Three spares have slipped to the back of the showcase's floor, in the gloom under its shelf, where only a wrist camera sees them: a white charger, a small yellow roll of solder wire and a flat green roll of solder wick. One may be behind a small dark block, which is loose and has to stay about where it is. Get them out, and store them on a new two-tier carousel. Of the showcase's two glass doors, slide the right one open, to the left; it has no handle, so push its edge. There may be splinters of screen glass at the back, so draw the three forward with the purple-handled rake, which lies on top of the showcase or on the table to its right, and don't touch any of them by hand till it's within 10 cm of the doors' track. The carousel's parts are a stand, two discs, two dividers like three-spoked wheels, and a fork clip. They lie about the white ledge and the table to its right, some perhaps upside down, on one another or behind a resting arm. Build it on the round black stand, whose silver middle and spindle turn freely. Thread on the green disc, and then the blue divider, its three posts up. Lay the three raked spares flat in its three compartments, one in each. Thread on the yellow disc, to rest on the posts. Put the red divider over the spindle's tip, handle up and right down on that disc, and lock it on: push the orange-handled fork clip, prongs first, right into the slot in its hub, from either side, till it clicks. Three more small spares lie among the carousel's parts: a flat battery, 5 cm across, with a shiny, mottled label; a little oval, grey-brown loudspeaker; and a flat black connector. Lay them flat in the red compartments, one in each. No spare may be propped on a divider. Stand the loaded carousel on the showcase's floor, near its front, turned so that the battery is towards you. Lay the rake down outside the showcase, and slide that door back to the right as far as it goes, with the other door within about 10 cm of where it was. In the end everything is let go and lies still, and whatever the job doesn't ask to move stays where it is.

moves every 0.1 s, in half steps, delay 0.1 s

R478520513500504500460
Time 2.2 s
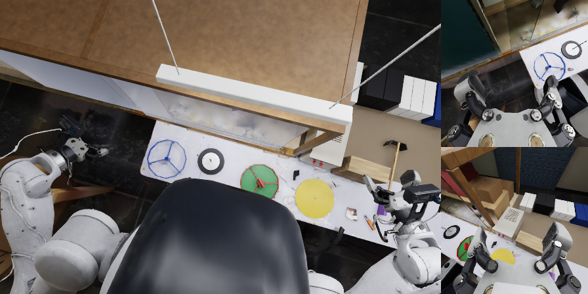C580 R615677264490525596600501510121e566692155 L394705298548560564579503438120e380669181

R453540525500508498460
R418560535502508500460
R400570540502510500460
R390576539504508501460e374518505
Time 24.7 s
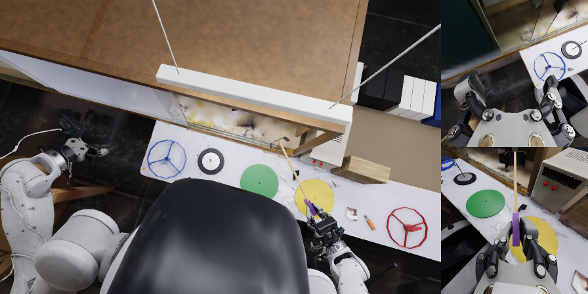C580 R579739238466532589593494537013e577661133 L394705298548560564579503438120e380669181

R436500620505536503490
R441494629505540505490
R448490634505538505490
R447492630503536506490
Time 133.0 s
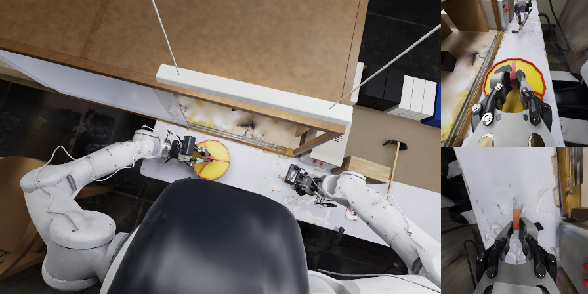C580 R564748258449585513543513589012e613635201 L485736281595526485484501401008e375672250

R386480536504482497490
R385478534506480497490
R387478533505480495490
R387480531505480495490
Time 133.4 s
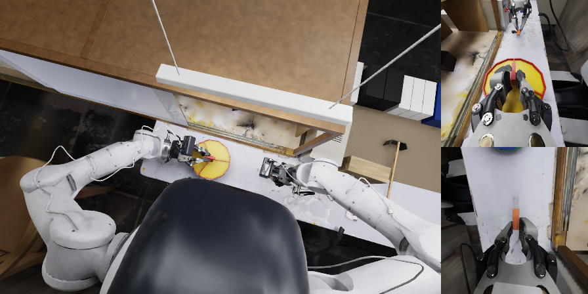C580 R540744267451587509531507595012e609637217 L485736281595526485484501401008e375672250

R385482532508482497490e463524572
R385486532508484497490e459532566
R387490529506486497490
R393492533506486497490
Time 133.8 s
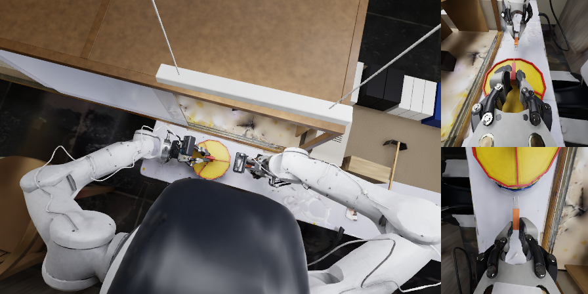C580 R521741273453588508521502598012e602640230 L485736281595526485484501401008e375672250

R420504523504492499490
R443514512e468534529
R462518503e478534517
R466514505
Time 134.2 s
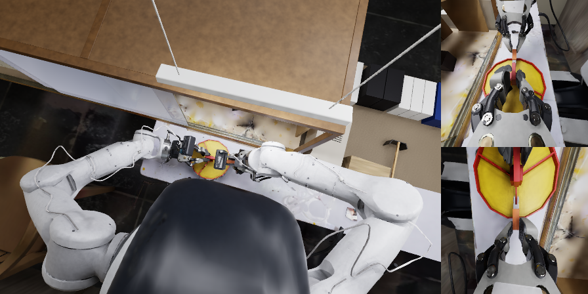C580 R506742277454588508516499599012e593644239 L485736281595526485484501401008e375672250

R482508504
R492504501
hold
hold
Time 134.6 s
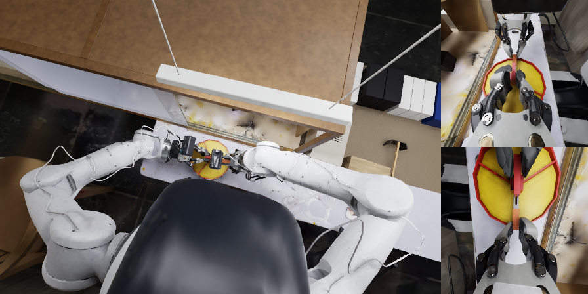C580 R503743277453588508516500599012e591646241 L485736281595526485484501401008e375672250

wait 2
R498498502
R496494503
R494496503
R492496503
R488498504
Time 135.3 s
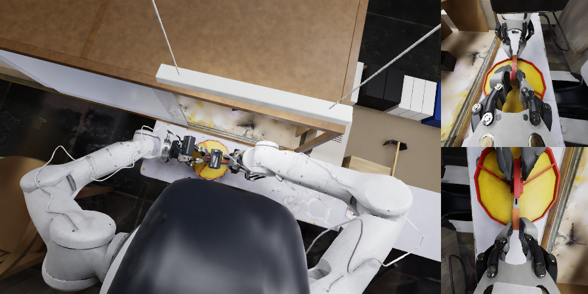C580 R502743277453588508516500599012e591646242 L485736281595526485484501401008e375672250

R486498504
R490500503
R496500501
hold
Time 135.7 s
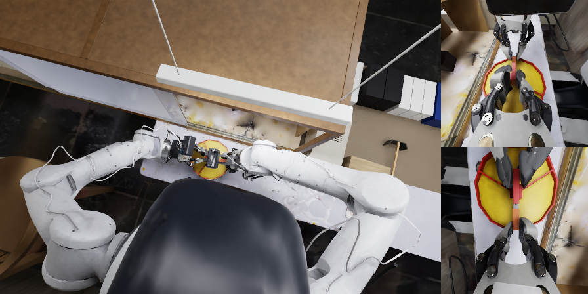C580 R500743278453588508516500599012e589646243 L485736281595526485484501401008e375672250

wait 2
R492500501
R486500502
R482500502
R484502502
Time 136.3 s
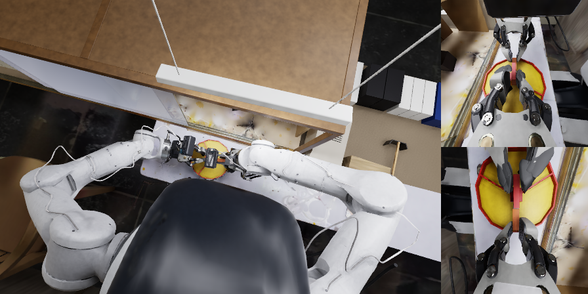C580 R499743278453588508516500599012e588647244 L485736281595526485484501401008e375672250

R484502504
R480500503
R488500502500500500515 L502500498500500498519
R494500501500500500515 L502500498500500500519
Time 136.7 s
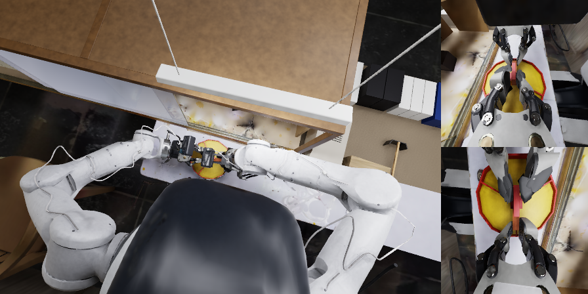C580 R496743279454588508517500599013e586647245 L485735281595526485485501401009e375671251

R498500500500500500512 L502500498500500500515
hold
hold
hold
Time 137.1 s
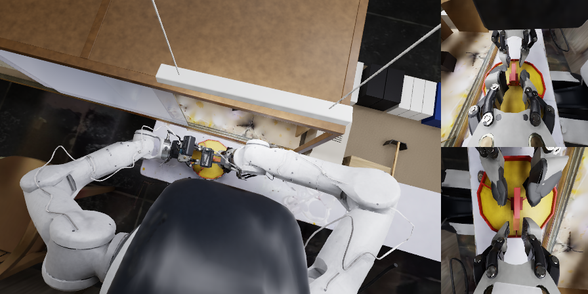C580 R495743279454588508517500599025e586647245 L485735281596526485484501401025e375671250

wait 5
R510486499 L480498505
R520474497 L463494507
R529470494500502500500 L450498505501502504500
R533476491498506500500 L453500498503502506500
R570496480496522503533 L457512465511512525506
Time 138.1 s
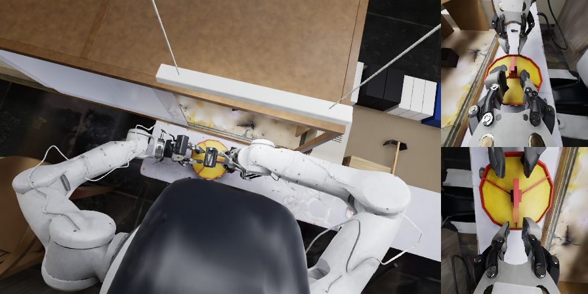C580 R499739278454588508518500598025e591645241 L478735281595527485484501401025e372667250

R603512470494536503533 L459524435520524544506
R625520457492542501521e585516383 L459526407525532551500
R625516455492542503505e575516371 L457528391528534555500
R625518453490544503500 L460544417525526553500
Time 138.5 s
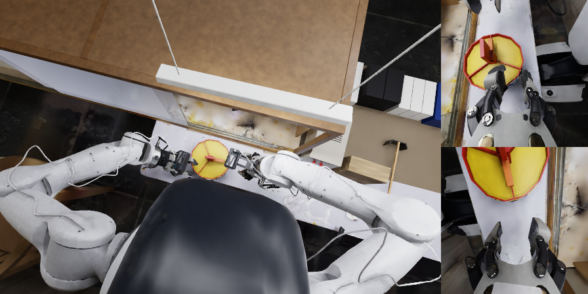C580 R524741271456588517545505589058e605645222 L467742265574563476463509408030e366659249

R623516457492544501500 L465560448525518549500
R625520453494544499500 L479566481522514541500
R625520451494544499500e521496374 L499560494519510534500
R622522449494542497500e510496382 L508532503511506519500
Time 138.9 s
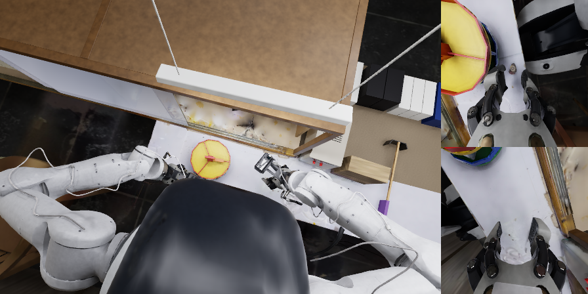C580 R546744264462589525568508573059e613644200 L461754260549585482452509413030e366659248

R622524449494542497500 L508506499
R624524449494542497500 L503498504
R626524451493540495500
R626522449491540493500
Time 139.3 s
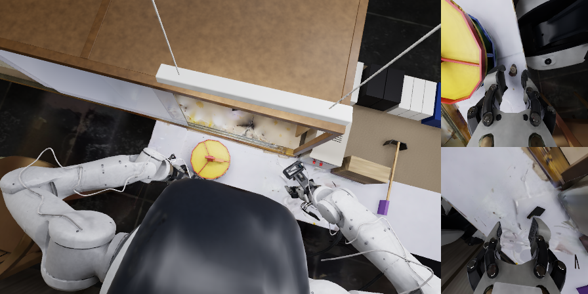C580 R571749255473591531586509550059e613641180 L462756260545588483450509414030e368663249

R626518449491538493500
R626514447493538493500
R626512445493538493500
R623512437495538493500
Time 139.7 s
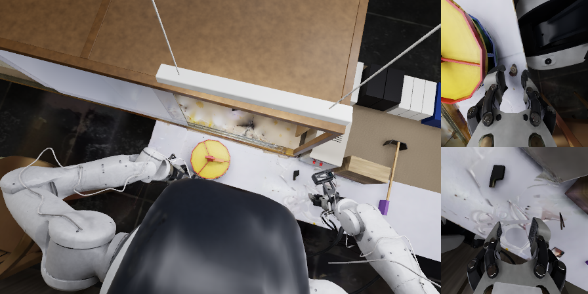C580 R596752245486594532597506524059e611638169 L462756260545588483450509414030e368663249

R622512435497538492500
R617516426499538494500e493474479
R613518422501538494500e496472488
R592522421499530494500
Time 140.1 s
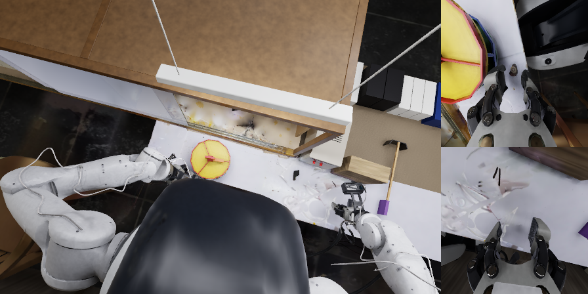C580 R620754233499594534600502497059e609635163 L462756260545588483449509414030e369663249

R574518435499524494500
R538510467500512498500
R512504486
hold
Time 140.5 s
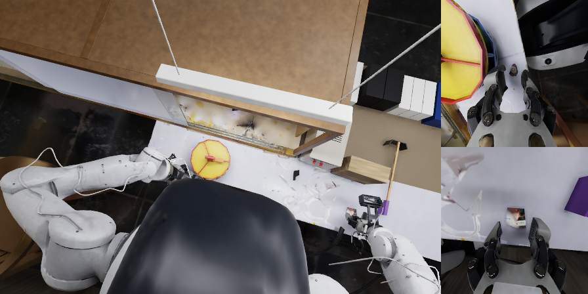C580 R632757223506594534599499483059e609633162 L462756260545588483449509414030e369663249

hold
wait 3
L502514500
L506528499
L506524497
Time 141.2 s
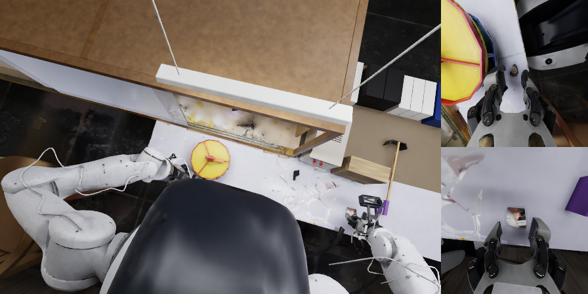C580 R632757223506594534599500483059e609633162 L463759260544588483449509414030e369664249

L501510496
L499504496
L499504496
L499506496
L499506496
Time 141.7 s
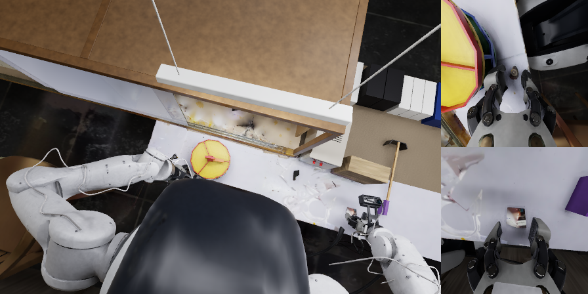C580 R632757223506594534599500483059e609633162 L463760260544588483449509414030e370666249

L499504496500498500469
L499502496500498500469
L499500496500500500481
L499500496500500500483
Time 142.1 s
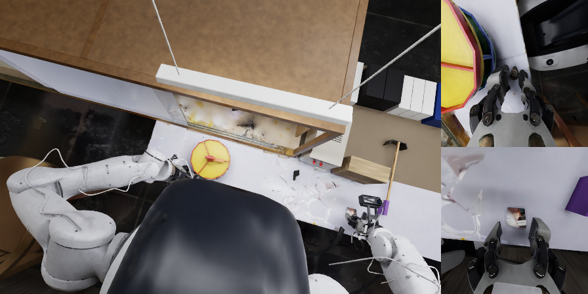C580 R632757223506594534599500483059e609633162 L463760260545588484450509414018e370666249

L500500498500500500483
L500500498500500500483
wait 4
L498488498
L498474498
L511458492502494498490
L522448487501490496490
L542432484501472496490
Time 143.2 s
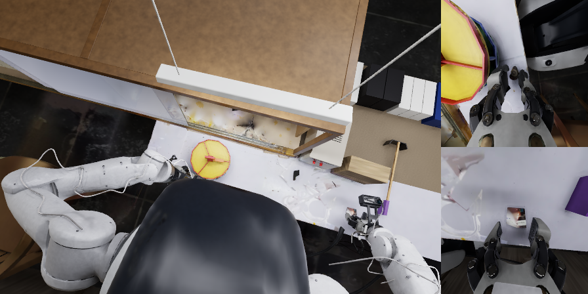C580 R632757223506594534599500483059e609633162 L465755259546588485453510412018e369664249

L555422490504454497490
L567430501502442498490
L575448514499434496490
L580458525497432496490
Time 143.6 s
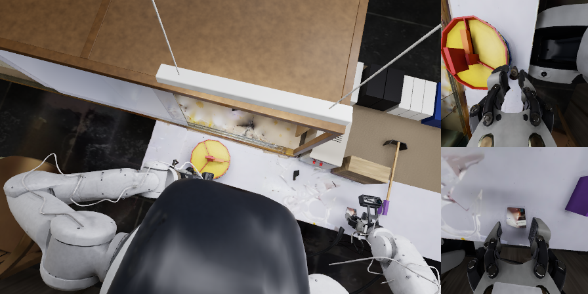C580 R632757223506594534599500483059e609633162 L477741260547588509494513401018e373671245

L585460529494432497490e591606471
L574474536495442497490e591592473
L557490537495450497490
L530510528498470498490
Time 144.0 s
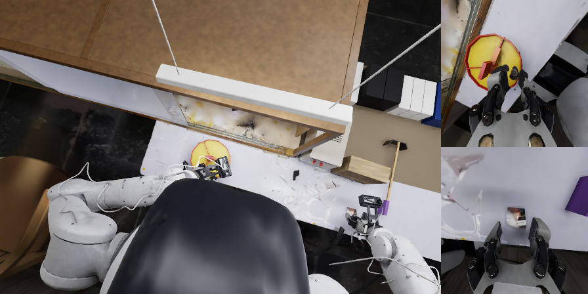C580 R632757223506594534599500483059e609633162 L489736266541588524533510406018e385685242

L519516518500488498490
L502528514
L499532510
L497522505
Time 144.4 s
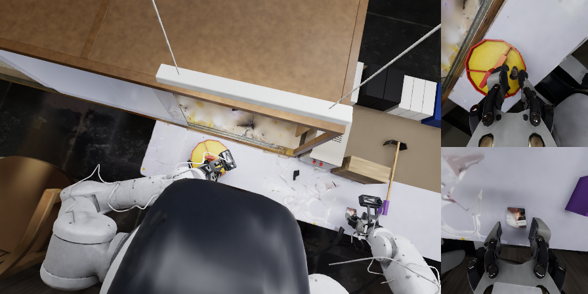C580 R632757223506594534599500483059e609633162 L493739270540588528542509410018e391689241

L498508500
hold
hold
L496514503
L495524505
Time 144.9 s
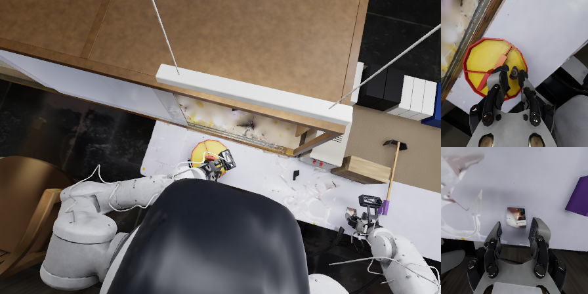C580 R632757223506594534599500483059e609633162 L493741270540588528542509410018e391689240

L492528503
L496524501
L498514500500502500514
L498506500500502500506
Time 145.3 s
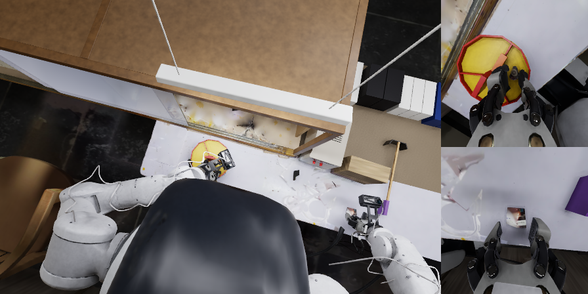C580 R632757223506594534599500483059e609633162 L492746271540588527542509410018e390689240

hold
hold
hold
hold
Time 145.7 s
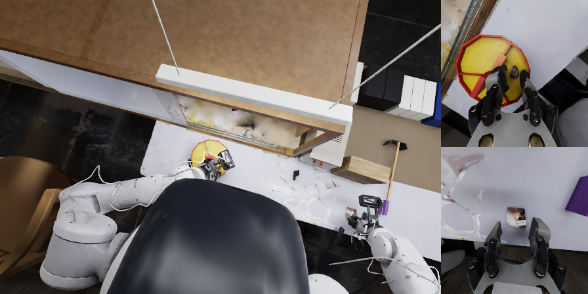C580 R632757223506594534599500483059e609633162 L492746271540588527541509409024e390689240

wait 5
R501512504
R503526510
R501522506
R500510500
R502504498
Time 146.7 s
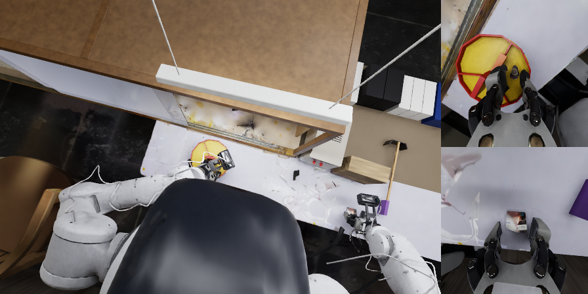C580 R632760224506594534599500484059e610635164 L492746271540588527541509409024e390689240

R500504502
R500504502
R500504500
R500502500500502498460
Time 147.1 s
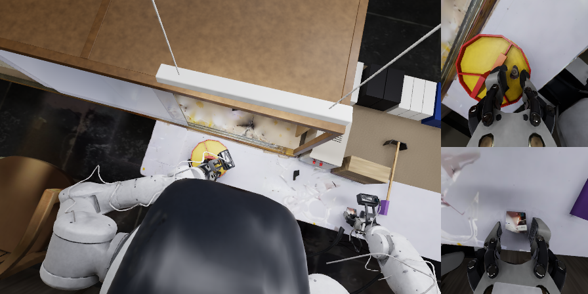C580 R632761224506594534599500483059e610635165 L492746271540588527541509409024e390689240

R500502500500502500460
R496502501500500500460
R498502500500500500460
R498502500500498500460
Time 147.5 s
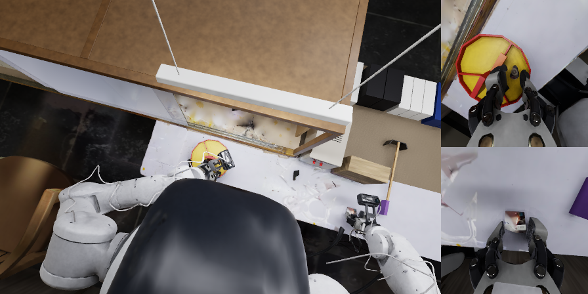C580 R633761224507594534598499482048e610635165 L492746271540588527541509409024e390689240

hold
hold
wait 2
R496486501 L500490500
R496472501 L500482500
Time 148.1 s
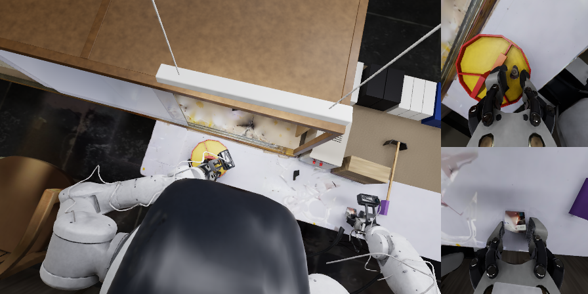C580 R632761223507594534599499483048e610635164 L492746271540588527541509409024e390689240

R495468509 L505470495
R492472513502498500490 L509464493
R463482525500488502490 L505470493
R438488537499478504490 L501478494501502496500
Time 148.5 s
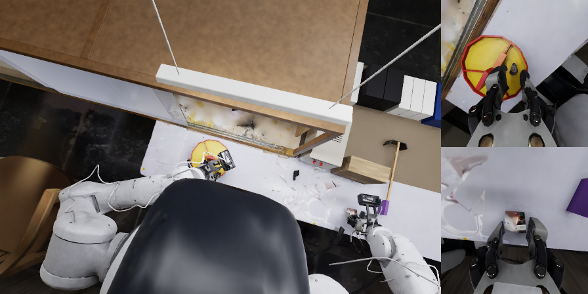C580 R629756224505594532599500487048e609633162 L492740269540588527541509409024e386686240

R408490551499470506490 L456480492508512485516
R390490555497464506490 L418476489513522474516
R382486554499462506490 L385490512512532468511
R382484550501464506490 L380500537513538460500
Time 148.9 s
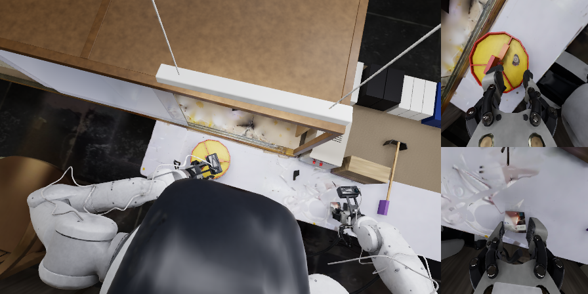C580 R611755231495595530600503507048e610634164 L483736268556579526532509406038e374675238

R381482542501466506490 L368508566508534456500e422344509
R378480541501466508490 L359512578503536451500e457394510
R378480541501464508490 L350502585497530450500e481442509
R380478538501464506490 L342494586493526450500e499490508
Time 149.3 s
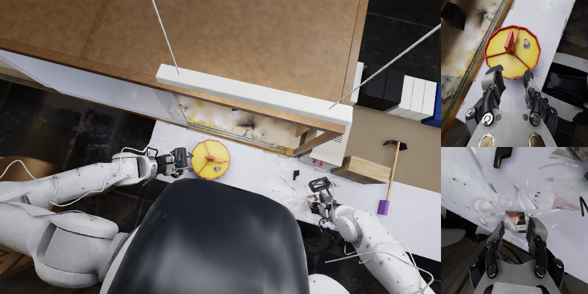C580 R588752239483595526595508532048e611637169 L465736277581557513511507401039e360653239

R380478540503464506490 L359490578493518461500
R379478543503464506490 L382490568492510469500
R381480544503462504490 L439498545496502486500
R381480546505462503490 L486504518
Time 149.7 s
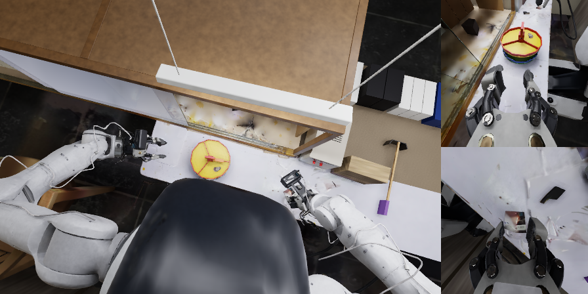C580 R564749245474594520583512555048e613643179 L442734289594535500500501400039e360653240

R381482548505462503490e491566568
R381482548505460503490e481576571
R374482539503462506490
R378480537505464505490
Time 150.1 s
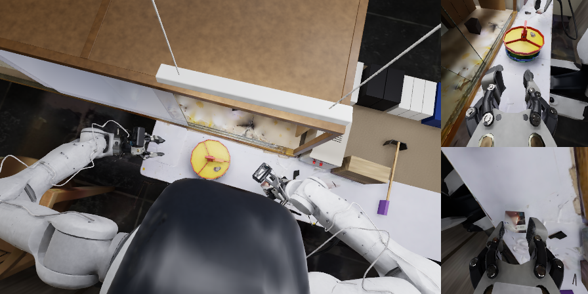C580 R541746254468594513564512576048e611655195 L441734291594534500500501400039e361654241

R382476534506464503490
R381472532506464503490
R380470524506466503490e444552578
R379468518508470503490e437552573
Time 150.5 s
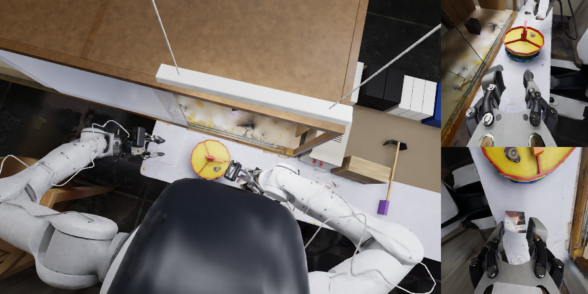C580 R517742259463593507543511590048e602665213 L441734291594534500500501400039e361655241

R377468513507472505490
R379468512507470505490
R379468516508470503490
R379468514508470503490
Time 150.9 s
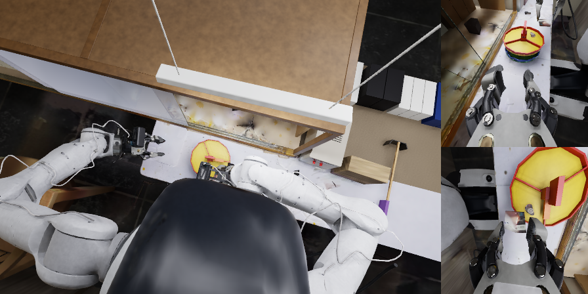C580 R492736261460592503522507597048e588673228 L441734291594534500500501400039e361655241

R382470526508470501490
R388476537508470499490 Le499492508
R424488549508476497490 Le499492508
R461500552507482495490
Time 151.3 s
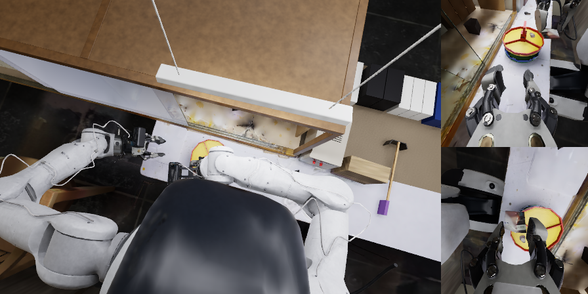C580 R468731267459591498498502600048e569673243 L441735290594534499499500400039e361654241

R503516568505490491490
R527526579503496490490
R533532562501500492490
R523530535
